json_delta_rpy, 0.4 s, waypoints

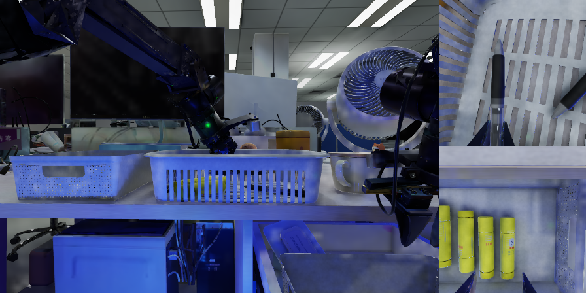R 282 -264 -22, 33 -1 -94, -3 -100 0, 33. L 525 -39 41, 28 -52 -81, -96 -13 -25, 9. Camera -31 -9 103, 100 1 -2, 1 -100 0

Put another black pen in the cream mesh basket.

{"right": {"position": {"x": -15.7, "y": -1.1, "z": 29.5}, "rotation": {"roll": 0.0, "pitch": 2.0, "yaw": 0.3}, "grip": 0.38}, "left": {"position": {"x": -7.3, "y": 12.8, "z": 73.8}, "rotation": {"roll": -2.4, "pitch": -3.8, "yaw": -0.1}, "grip": 0.00}}
